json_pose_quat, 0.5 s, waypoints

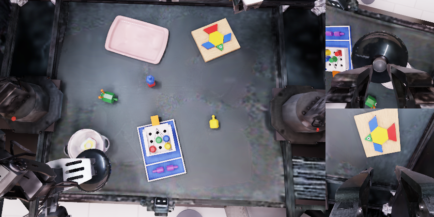R 281 -184 202, 1 0 -100, 96 27 0, 33. L -191 206 177, -11 -15 -98, -26 96 -12, 25. Camera -104 4 708, 15 1 -99, 4 -100 0
{"right": {"position": [0.281, -0.184, 0.202], "rotation": [0.003, 0.605, 0.796, 0.000], "gripper": 0.033}, "left": {"position": [-0.191, 0.206, 0.177], "rotation": [0.065, 0.127, -0.987, 0.069], "gripper": 0.025}}

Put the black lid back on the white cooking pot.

{"right": {"position": [0.281, -0.183, 0.202]}, "left": {"position": [-0.145, 0.247, 0.171], "rotation": [0.054, 0.133, -0.988, 0.058], "gripper": 0.014}}
